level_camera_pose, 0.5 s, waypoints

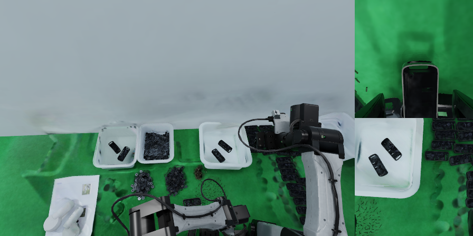R 336 577 344, -3 87 49, 100 1 3, 98. L 104 843 117, -16 99 5, -11 3 -99, 59. Camera 884, 0 78 63, 100 1 0
R584644336497587549600501503098 L526711279484599505489503401059

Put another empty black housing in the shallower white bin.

L523714279482598503489501401059
